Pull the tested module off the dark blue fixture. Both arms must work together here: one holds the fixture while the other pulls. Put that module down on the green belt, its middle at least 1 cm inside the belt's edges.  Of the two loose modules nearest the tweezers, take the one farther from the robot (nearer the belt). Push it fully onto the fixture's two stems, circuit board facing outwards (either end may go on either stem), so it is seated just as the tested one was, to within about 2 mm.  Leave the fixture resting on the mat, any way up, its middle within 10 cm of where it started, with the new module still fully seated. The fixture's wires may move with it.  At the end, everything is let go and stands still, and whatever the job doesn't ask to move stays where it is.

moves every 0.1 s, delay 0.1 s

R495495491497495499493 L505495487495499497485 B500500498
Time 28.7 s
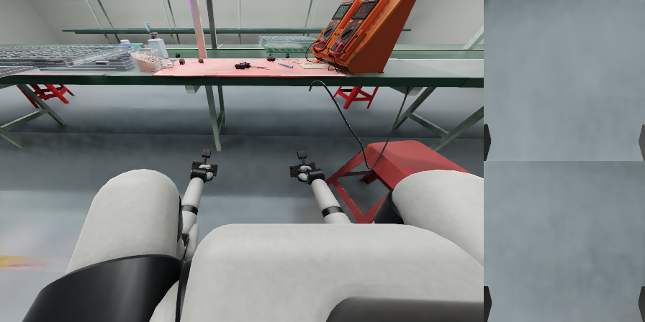C546 R588656386514564575598479501089e578604267 L448655386487564575598522499089e458604267

R490492481494490497493 L509490473491499495485
R489491477493488497495 L511487469490499494492
R489497473491488497500 L508491467489498494500
R489497472491488497500 L508490466488497494500
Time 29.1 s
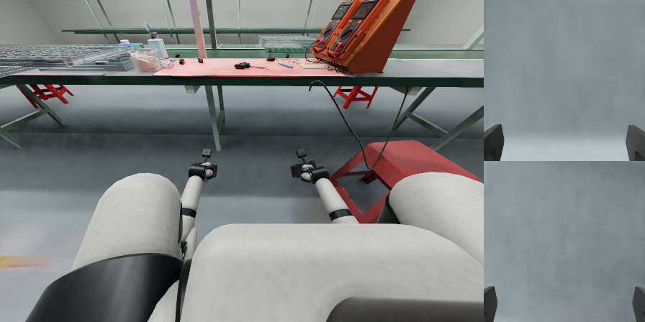C546 R585650381508567574596475513082e584603263 L452650376491574567599515497073e457605263

R488494474492488497500 L509488468489498495500
R488493473491487497500 L509487470490498494500e510506493
R487493472490487496500 L510487469490498494500e512506494
R489494474492488496500 L511489473491498494500
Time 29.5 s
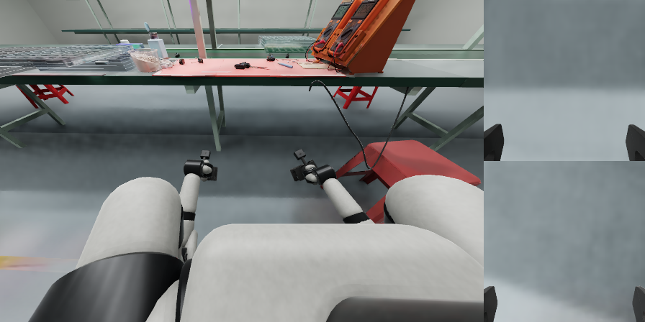C546 R581646373500573569592473529082e592600259 L455646365495583555600508498073e458607260

R488491475492488497500 L510485479493498495500
R487488472490487497500 L509480482494499496500
R487483479491488497500 L507474490497500497500
R490479487493490497500 L501472494
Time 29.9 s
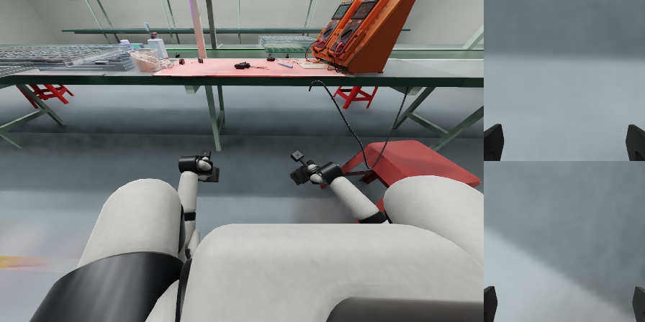C546 R574640363491580559582472550082e603593257 L461640354501589545600499499073e461607259

R493473492495492497500 L497467499
R494469494495493497500 L502466499
R492468495495493497500 L503467498501500501500
R497478497497496498500 L502477497498499501500
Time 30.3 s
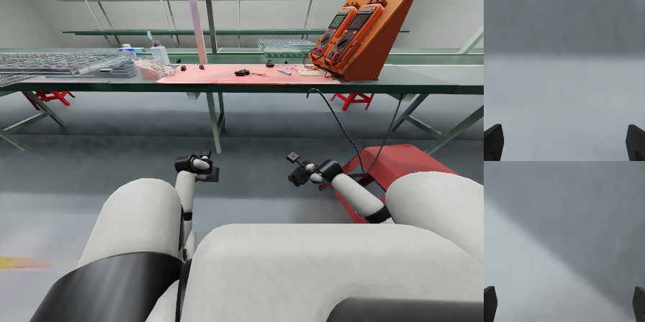C546 R570640360487584553575474561082e607589259 L461637353501589545600500499073e459607259

R499479496497496498500 L504478497
R496478493495495497500 L504474496
R490472493495493498500 L505468496
R495465498497493497500 L505467496
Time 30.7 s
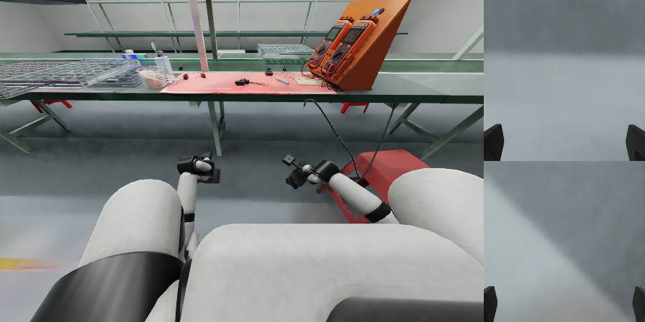C546 R566642358485586548570475567082e608586262 L462639352500590544600500500073e461608258

R497467497496494496500 L504469497501500499500
R499481496496496498500 L503478498498499500500
R500481497496497498500e502461507 L503478497497499500500
R497477495496495497500 L505474496
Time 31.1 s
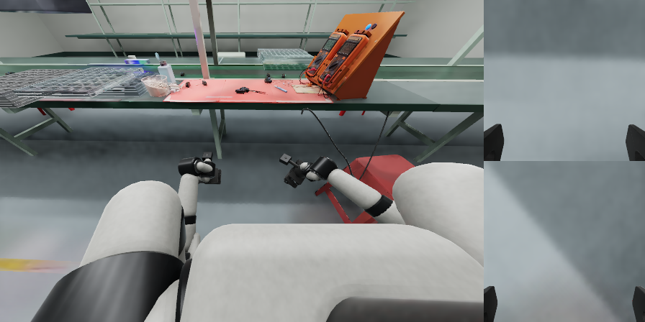C546 R564642358484589544564476573082e609582265 L463640351500590544600500500073e462609257

R491468495496493498500 L505467497
R494464499497493498500 L506467497
R494466497496493497500 L505469497500501500500
R498480496497496498500 L503478497497500500500
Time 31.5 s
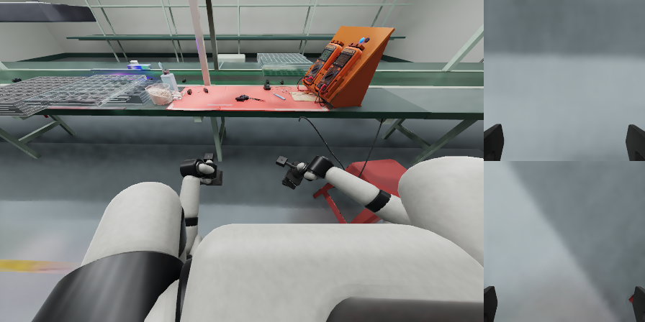C546 R560643356482591539557478579082e610579268 L465641350500590544600500500073e463609256

R499479497497496498500 L503477497497499500500
R497476495496495497500 L503473497
R489470494495493498500 L506467497
R491464500497493498500 L505467496
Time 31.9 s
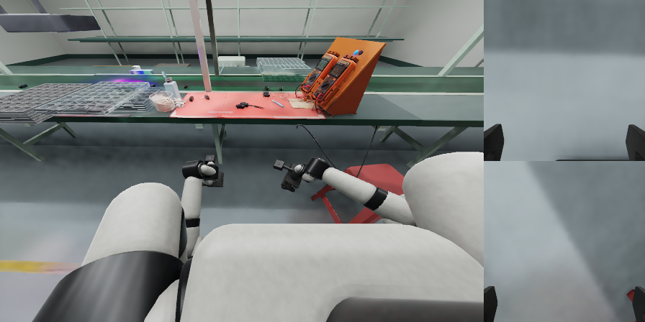C546 R558646353482593532549481585082e610576271 L466642349500590543600500500073e464610255

R493466499497493498500 L505469496500501500500
R496479498498496499500 L503478497497500500500
R495479498497496498500 L503477497
R493475495496495498500 L503473497
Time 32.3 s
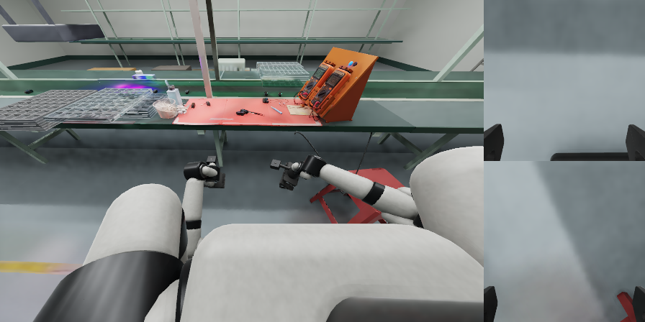C546 R555645354482594529542481589082e609574274 L468643348501590543600500500073e465610254

R488468495495493498500 L506466498
R491464500497493498500 L505467497
R491466499497493498500 L505469496500500500500
R496479498498496498500 L503478497498499500500
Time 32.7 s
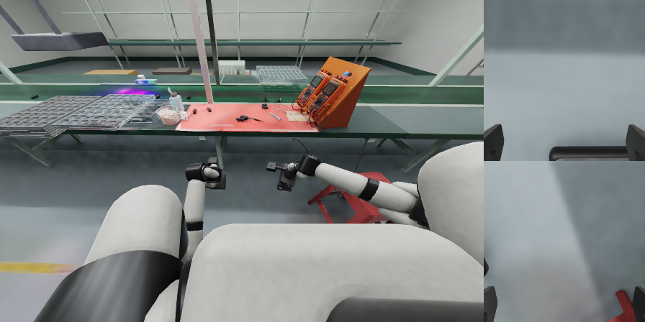C546 R551646352482596521533486593082e608571278 L469644347500591542600500500073e466610253

R495479497497496498500 L504477497
R493475495496494498500 L504474497
R489469495496493499500 L505468497499500500500
R493464499498494499500 L505467497
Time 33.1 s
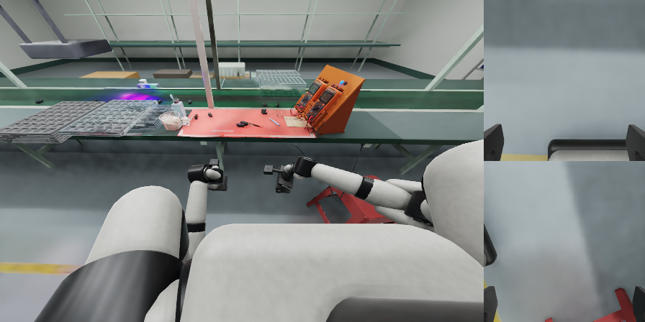C546 R549649350483597515526489596082e606570280 L471646346500591541600500500073e468611253

R496466495497495498500 L505468497500501500500
R498480494497497498500 L503478497498500500500
R500479495498498499500 L503477497
R500475492498498499500 L503474496
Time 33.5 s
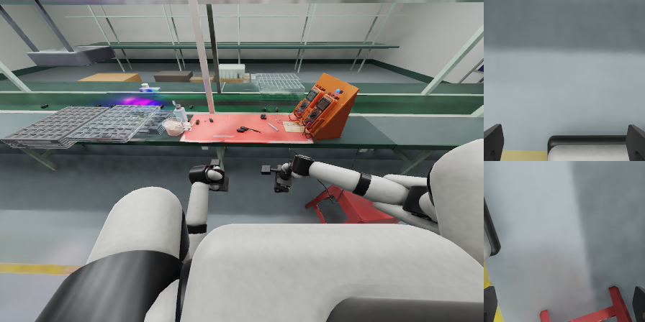C546 R547648349484598513521491597082e605569282 L472646345500591542600500500073e469611252

R499470488498497499500 L505469496498500500500
R500469487498497499500 L504467497
R504467490498497498500 L505468497500500500500
R505478494498498498500 L504477497498500500500
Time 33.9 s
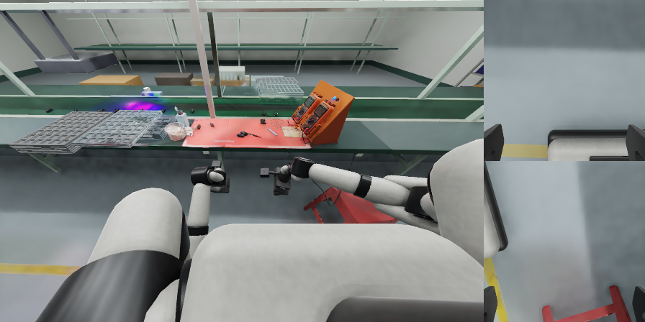C546 R545649346483598510517493598082e606568282 L473647344500591541600500500073e470611251

R503478494498498498500 L504477497
R502475491498498498500 L504473497
R499470487497497499500 L505467498
R500467490498497499500 L504467497498499500500
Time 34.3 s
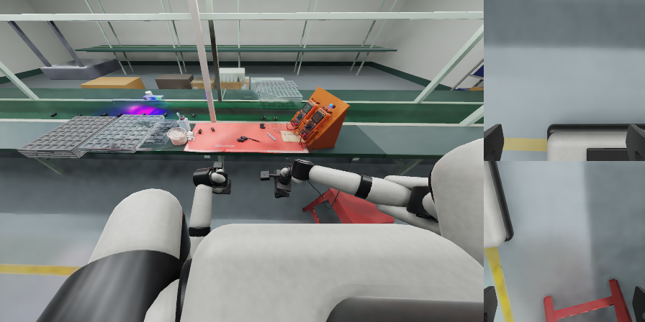C546 R545650343485599507513495599082e606567282 L475648343500592540600500500073e471612250

R503467491498498498500 L504468496
R503468490498497498500 L505468496500500500500
R502478493 L504477497497500500500
R504478493499499498500 L503477497497500500500
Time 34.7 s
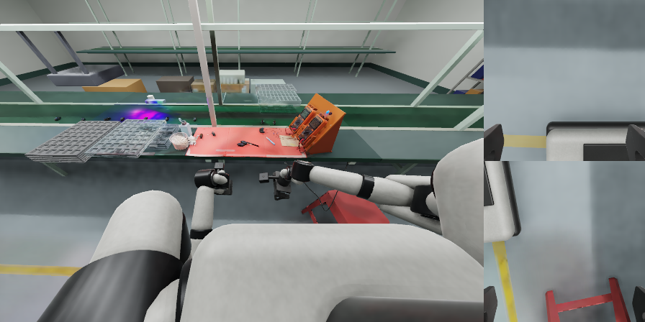C546 R544650340485599505509496599082e606566282 L476648342500592540600500500073e472612249

R503475491498498498500 L503473497
R500471487497497499500 L505465498
R500468489498497499500 L505466497
R501466490498497498500 L505468496498499500500
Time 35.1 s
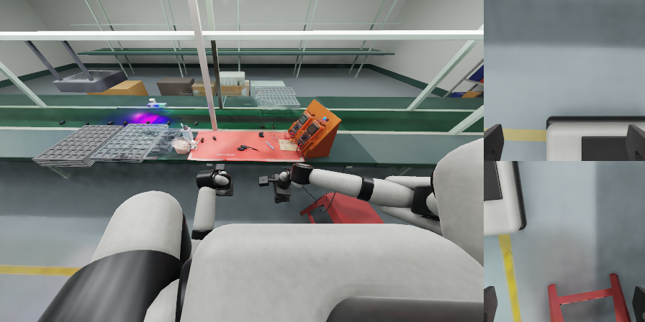C546 R544651336486599503506498600082e606566281 L478649340500592539600500500073e474612248

R503478493498498498500 L503478498
R504489497 L502488499
R504497499 L500495499e498497499
R500500498 L499497500e498504498
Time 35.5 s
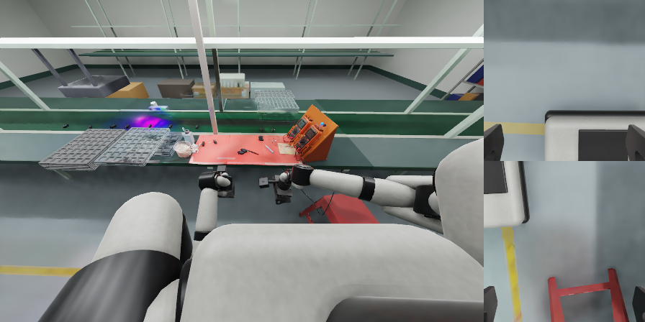C546 R545652335488599502504499600082e607565282 L479651339500593537600500501073e475612248

R500502498 L499498501e498506499
R500502497 Le498506499
R501501498 Le498506498
Le498506498
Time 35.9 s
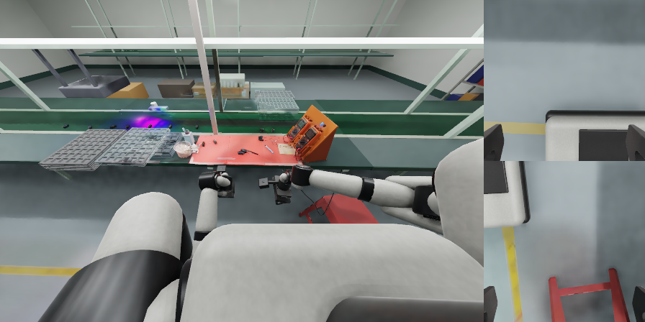C546 R545652335488599502504499600082e607566282 L479651339500593537600500501073e475612248

Le498506498
Le498506498
Le498506498
B505500500
B510499501
B515499501
B518499501
B520498501
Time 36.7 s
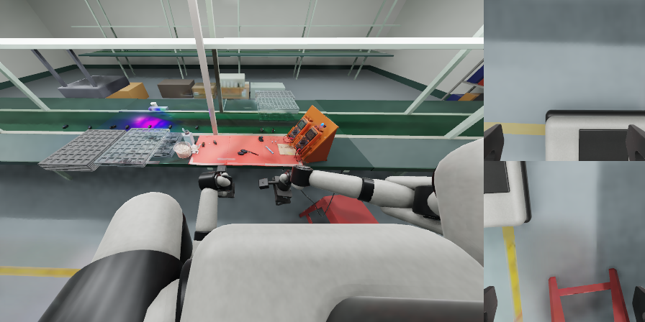C546 R545653335488599501504499600082e607566281 L479651339500593537600500501073e475612248

B520498501
B520498501
B520497501
B520497501
